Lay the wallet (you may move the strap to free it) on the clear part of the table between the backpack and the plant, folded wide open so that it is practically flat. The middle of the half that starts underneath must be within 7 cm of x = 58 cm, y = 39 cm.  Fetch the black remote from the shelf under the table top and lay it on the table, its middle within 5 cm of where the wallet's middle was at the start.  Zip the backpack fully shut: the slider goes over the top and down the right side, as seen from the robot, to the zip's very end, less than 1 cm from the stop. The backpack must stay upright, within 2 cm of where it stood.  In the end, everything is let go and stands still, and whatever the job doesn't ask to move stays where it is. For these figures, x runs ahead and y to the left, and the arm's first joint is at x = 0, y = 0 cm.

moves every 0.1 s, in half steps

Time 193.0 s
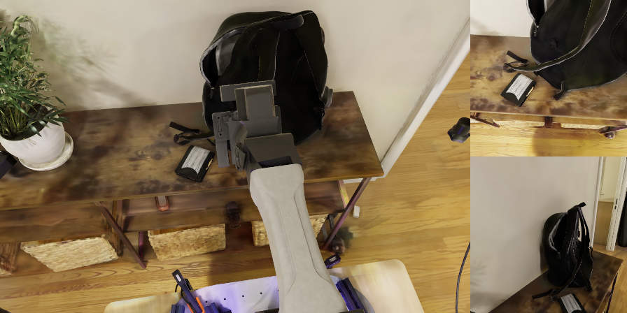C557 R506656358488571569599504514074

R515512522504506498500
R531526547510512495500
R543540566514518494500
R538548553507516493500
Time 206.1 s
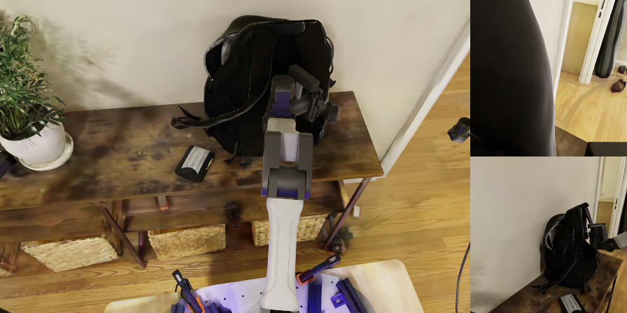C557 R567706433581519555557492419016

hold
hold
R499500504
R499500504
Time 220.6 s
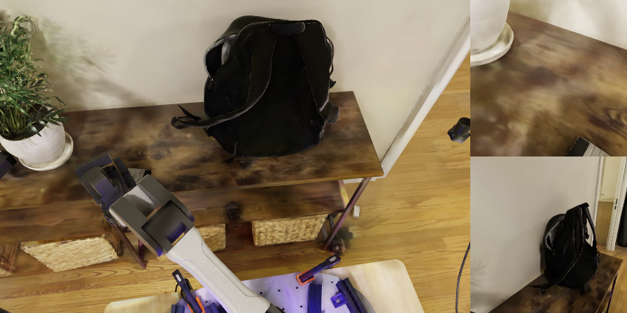C557 R410739388462548579588492547070

R461416495516476501500
R461416495514478502500
R466418493514476499500
R464418492514476499500
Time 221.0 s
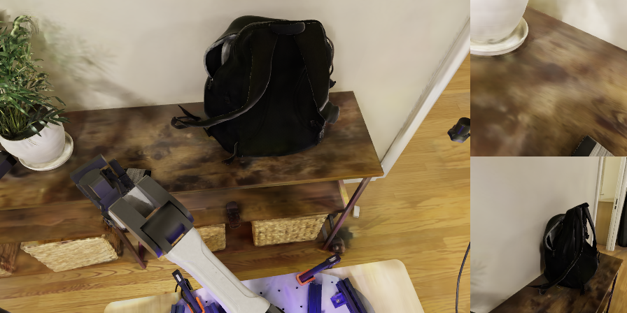C557 R409740385458550576582485555070

R466420490513476498500
R466420496511482502500
R467420500512486505500
R472422504510490509500
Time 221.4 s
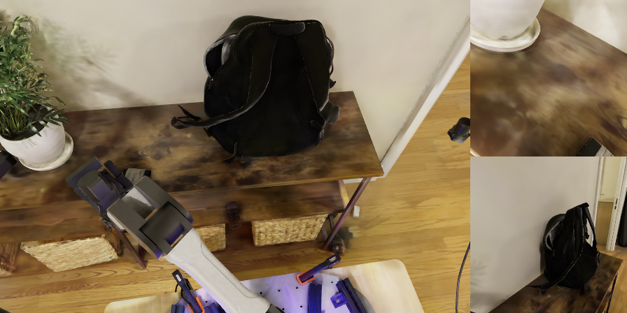C557 R408739384456551574578481560070

R473424506510492509500
R473424506509492511500
R472422507509492511500
R474424508509494511500
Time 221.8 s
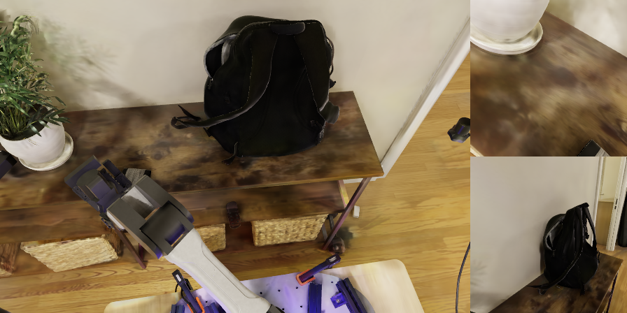C557 R407736384454550573576481561070

R476438508508496510500
R485464505505498507500
R496494502
R503512500
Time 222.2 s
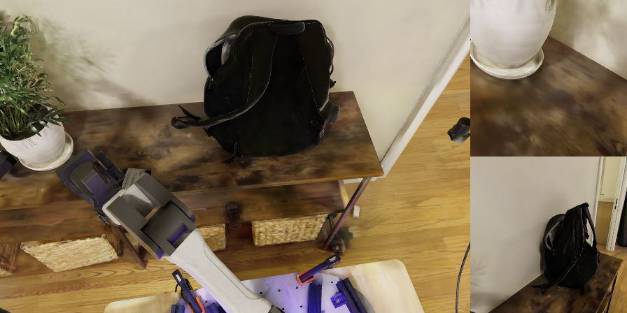C557 R404728385450545574576482562070

R504514498
R504514498
R506514500
R506514500
R504514498
R504514498
R504512498
R504514498
R504514498
R504512498
R504512498
R504512498
R504512498
R503512500
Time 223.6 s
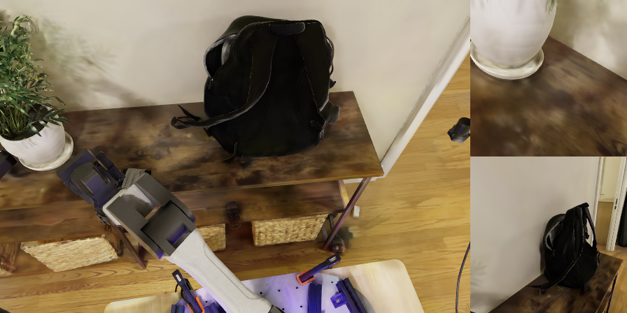C557 R404728385450545574576482562070

R503510500
R503506500
hold
hold
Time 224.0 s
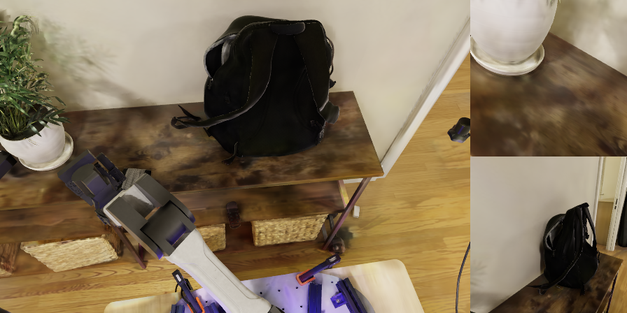C557 R404730384451546574576482562070

hold
R527486500496490504500
R554478497493478507500
R562468500492476509500
R559424521498472517500
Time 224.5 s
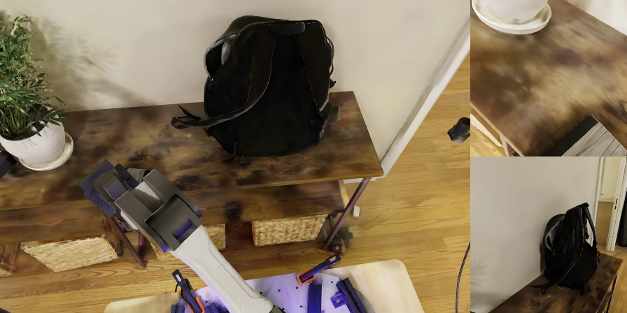C557 R414740379448556565571486569070

R540380536506468529500
R531386528507468528500
R535408524506464524500
R539426516505458521500
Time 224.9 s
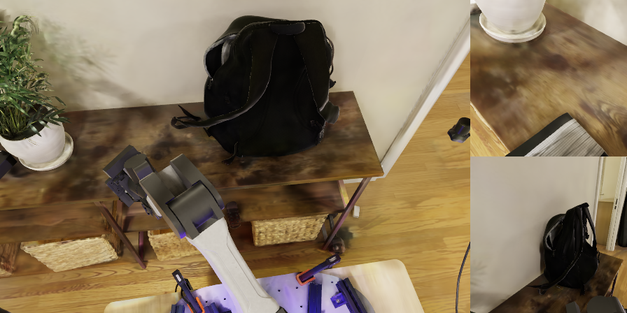C557 R426734383435552555563497577070

R526438507505462515500
R529448507505464515500
R522450509506464514500
R523454507506464514500
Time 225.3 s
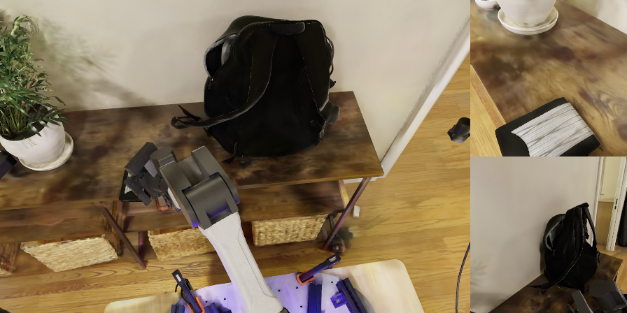C557 R434735383427551544553503585070

R512454508508472510500
R515462508506478508500
R511470502504480504500
R513476501502480504500
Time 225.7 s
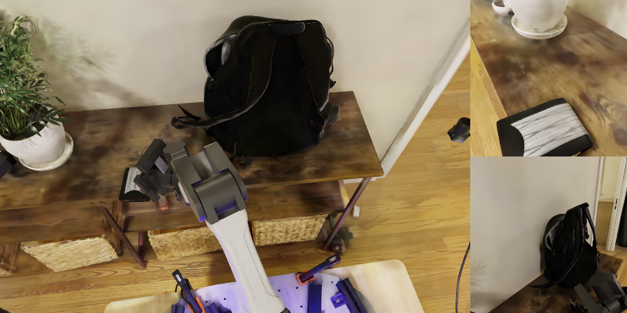C557 R437733383419547536543504590070

R516480501500482503500
R519484503499486501500
R517486505500488500500
R514488505500488500500
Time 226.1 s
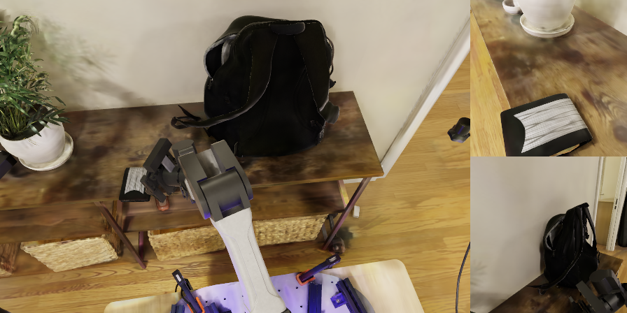C557 R440733383417546531537506593070

R513490506500488500500
R512488508500490500500
R508488510500494500500
R502488510
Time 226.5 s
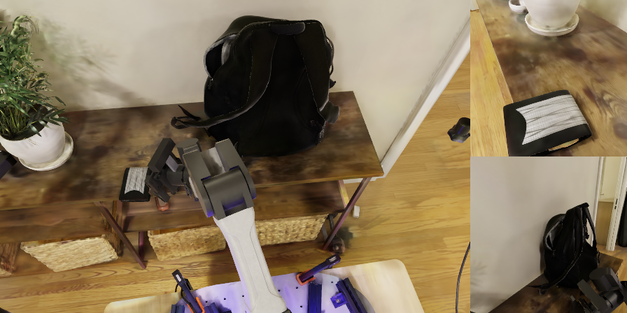C557 R442733383416546527534506594070

R498488509
R498488509
R499488510
R499488510
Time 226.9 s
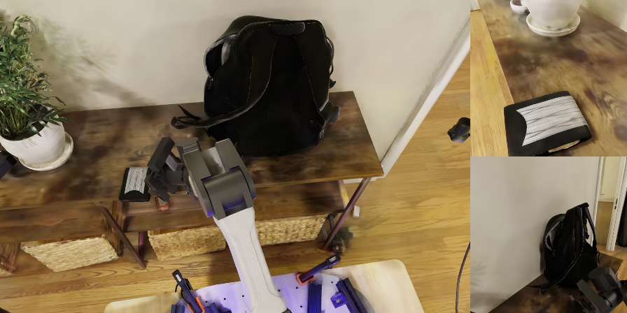C557 R442733383415546527533507594070

R499490507
R502492504
R502494504
R502492504
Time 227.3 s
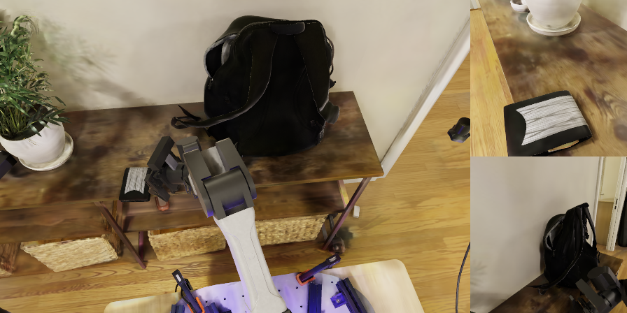C557 R442733383416547526533507594070

R499492504
R499492504
R497490503
R497492503
R497492503
R499492504
R497492503
R497492503
R497492503
R497492503
R497492503
R497492503
R497492503
R497492503
R499494504
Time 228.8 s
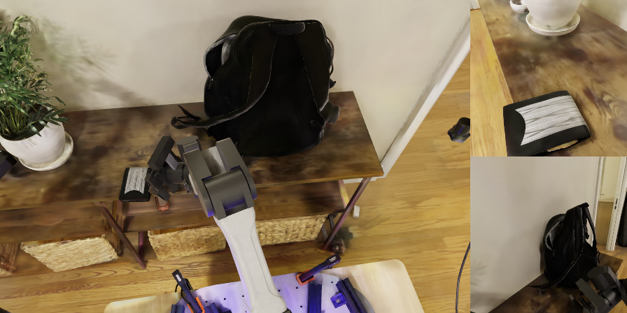C557 R442733383416547526533507594070

R499494501
hold
hold
hold
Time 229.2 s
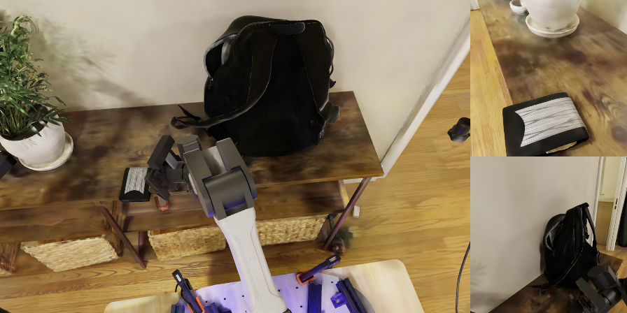C557 R442732384415546526533506594070

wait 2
R502518507500498500500
R504536514500496500500
R501548517
R505568510499494499500
R507592493491494495500
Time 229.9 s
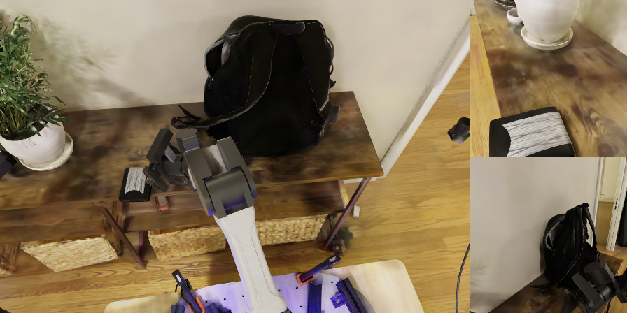C557 R440730389414542528531502595070

R506602481487492494500
R492588479488492495500
R481572480488492495500
R469564475488494495500
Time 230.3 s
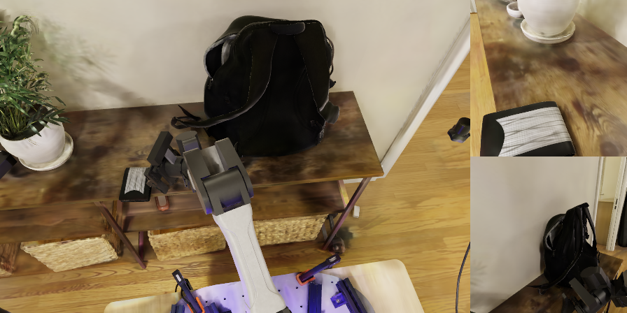C557 R439734390413542526530502595070

R460562467488496495500
R454568456485498492500
R455574457484502491500
R454572470484516491500
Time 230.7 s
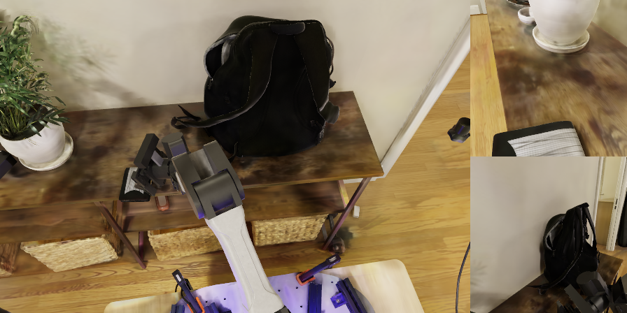C557 R430733388412541523525501597070

R452568481485530492500
R451564491487542494500
R450562498488550495500
R454560507491556495500
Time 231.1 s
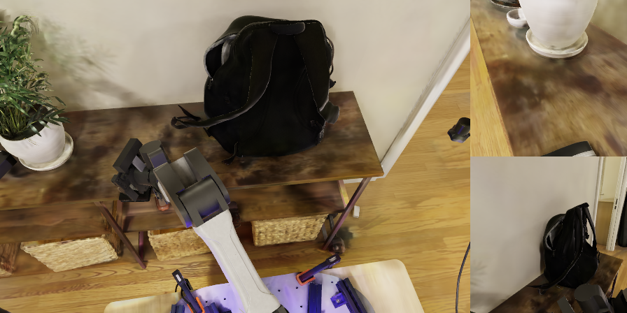C557 R418734385416543534538503592070

R460560515491560495500
R471560520491558495500
R480564522490556493500
R487568521490554493500
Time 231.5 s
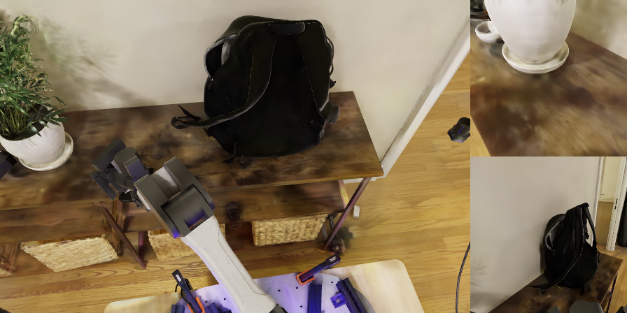C557 R408732389425541552558503582070

R492572517488552492500
R506552505490540496500
R520532496493526499500
R526512492497518500500
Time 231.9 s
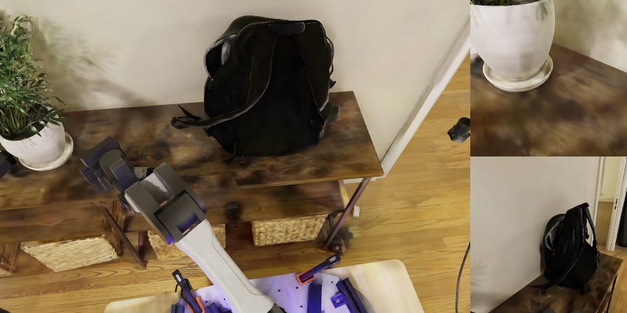C557 R405731391432538563569504572070

R521484492504514504500
R505478488510514492500
R490472493513516485500
R481480491512514481500
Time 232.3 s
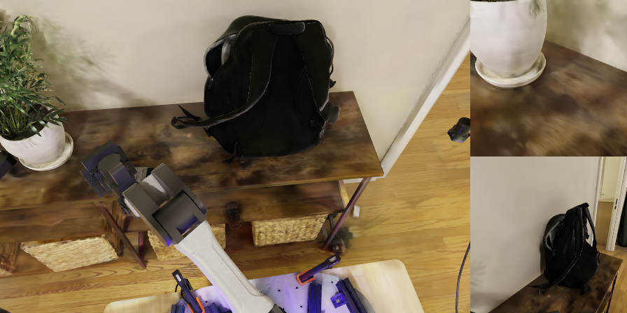C557 R406729389437538567573500568070

R485502487509512475500
R497518489506512473500
R510528492503514470500
R514534494500514470500
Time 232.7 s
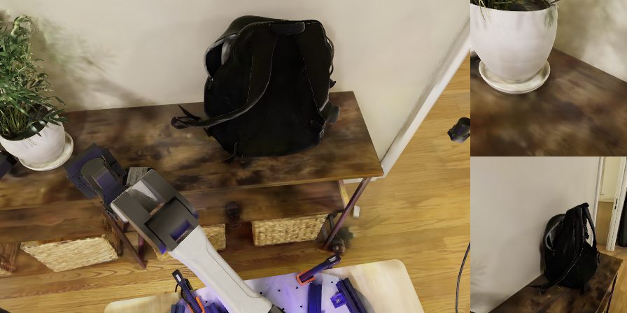C557 R402727387441539571575492566070

R512538489500512470500
R511542488499510472500
R515546486497508476500
R519548490496506480500
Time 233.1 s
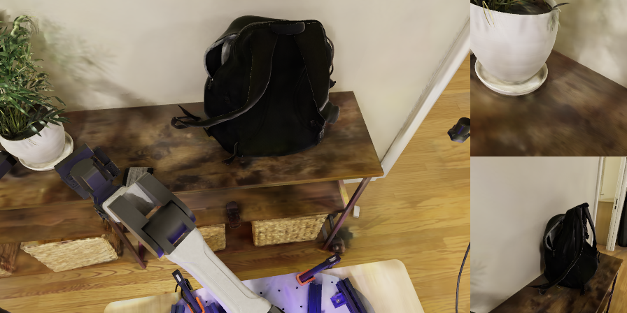C557 R400725387445540574576487564070

R524552492495506482500
R524552492495504482500
R521552492493504483500
R518548492494504486500
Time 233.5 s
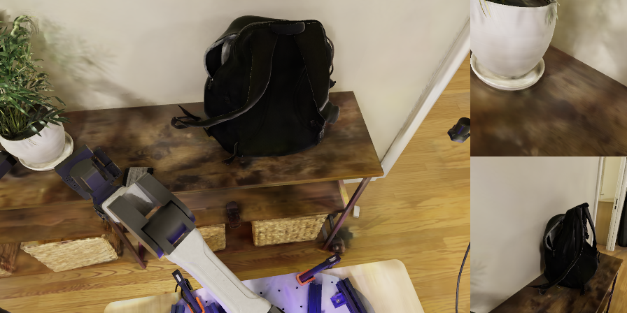C557 R401726387448542574576484562070

R514542491495502490500
R511538491497500492500
R507534490495500493500
R504522493
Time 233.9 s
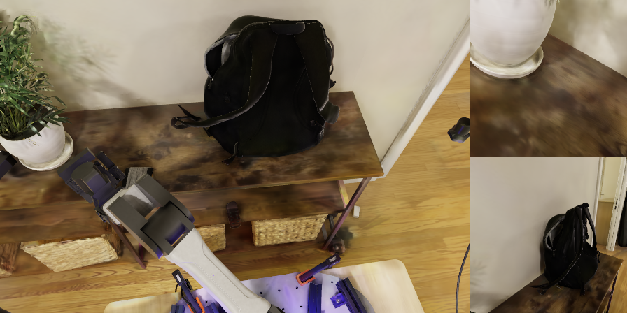C557 R403731386451546574576482562070

R498506496
R494494500
R495488503
R495488503
R496490504
R496490504
R496490504
R497492503
R497492503
R497494503
R497494503
R497494503
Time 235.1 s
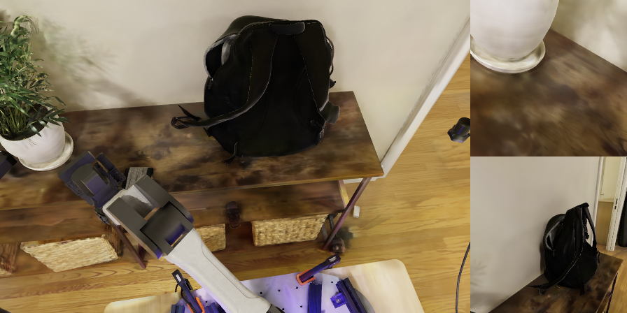C557 R403732386451547574576481562070

R499494501
R499494501
R499494501
R528458496502488510500
R558420490500478518500
R583388483497466524500
R582342504505462534500
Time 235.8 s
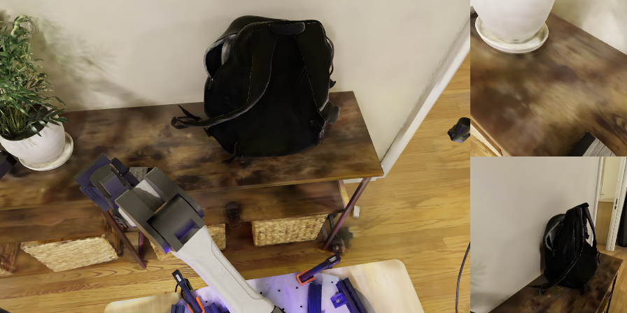C557 R413733380447552567572486568070

R538350518512470535500
R527388508510466528500
R533444490502460518500
R556490467493454507500
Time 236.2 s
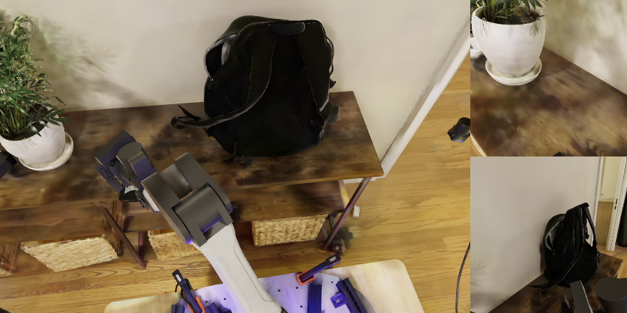C557 R421714386432539562566495575070

R577512475490456502500
R580510486492458503500
R573504488493458505500
R544500478496462504500
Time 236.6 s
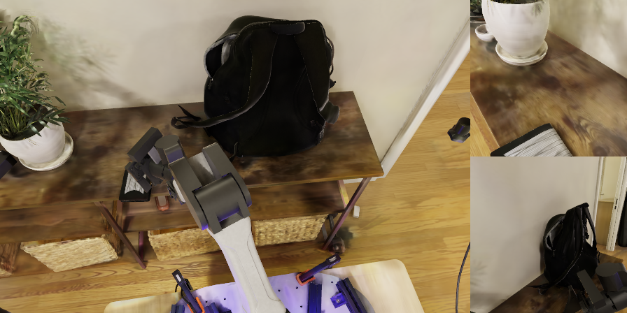C557 R437719387423541548553501585070

R540522471492462500500
R542548468487462496500
R544560469486464495500
R532582480485470492500
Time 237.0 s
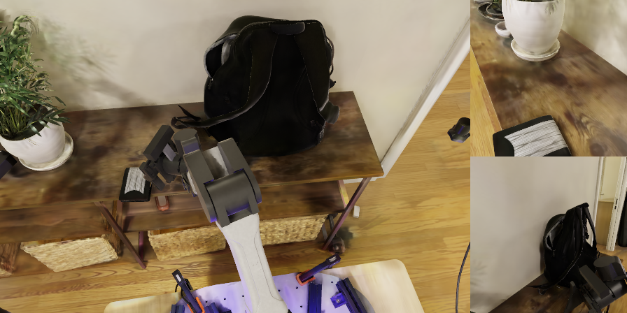C557 R442721388416540537541501591070

R519596482485476492500
R504596477485478492500
R500584473485482492500
R499568477488486495500
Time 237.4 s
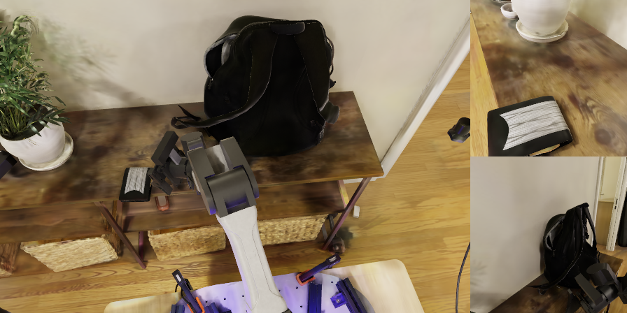C557 R443731389415544530535503594070

R499554483491490495500
R502544483493492496500
R502542480491492498500
R503542479491492498500
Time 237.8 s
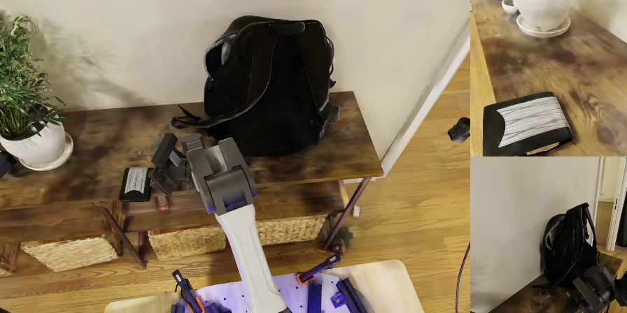C557 R443735389415544529533503594070

R502544480491492498500
R502544480491492498500
R502544480491492498500
R502538480491494498500
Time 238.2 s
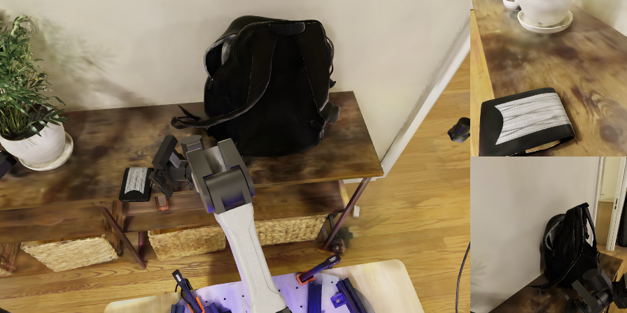C557 R442738390415544528532503595070

R503532479491494498500
R503528479491494498500
R505524480493494499500
R503524479493494499500
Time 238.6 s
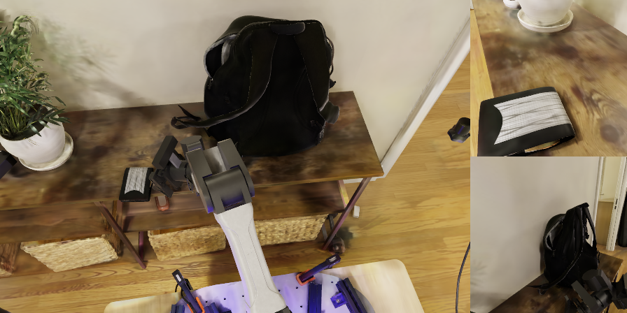C557 R442739390415544527532503595070

R504526477491494498500
R505524480491496498500
R505518486494498497500
R502510491
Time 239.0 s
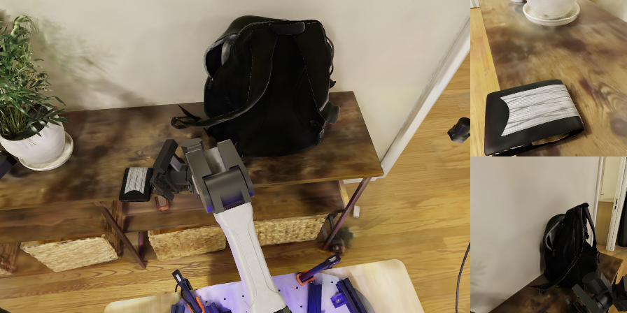C557 R442742387414546524530505595070

R501504496
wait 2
R490504496499496499500
R477506496499494499500
R464504495500494500500
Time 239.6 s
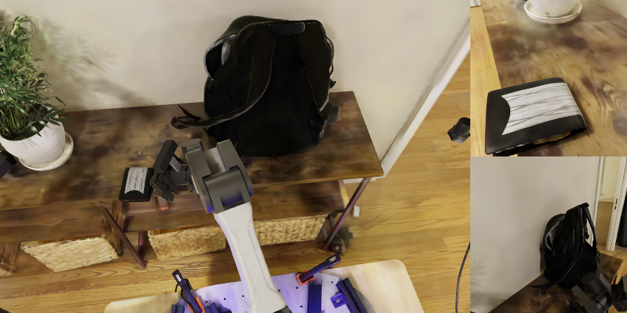C557 R442743387414546523529506596070

R453502493500494500500
R447498490
R447498496
R448498499
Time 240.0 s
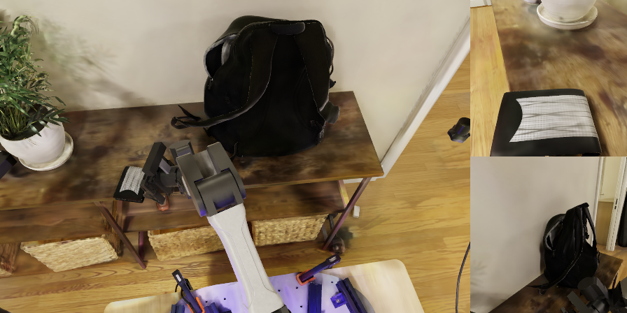C557 R435743385413546519524505597070

R450498501500510500500
R451500504499520499500
R448498510500530500500
R443494519503536503500
